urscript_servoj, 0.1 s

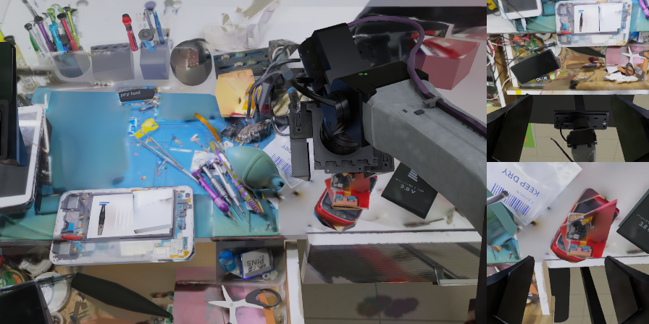R joints 20 106 80 -42 10 16, 384 -116 96, 41 -4 -91, 1 -100 5, 80. L joints 11 85 110 -88 4 9, 268 273 323, 47 1 -88, 0 -100 -1, 87. Camera -5 -1 721, 54 3 -84, 0 -100 -3
servoj([0.3447, 1.8469, 1.3934, -0.7245, 0.1815, 0.2861]) # right
rq_move(22) # right
servoj([0.1906, 1.4755, 1.9194, -1.5348, 0.0785, 0.1635]) # left
rq_move(0) # left

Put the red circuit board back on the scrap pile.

servoj([0.2832, 1.8043, 1.3549, -0.6687, 0.1159, 0.2102]) # right
rq_move(20) # right
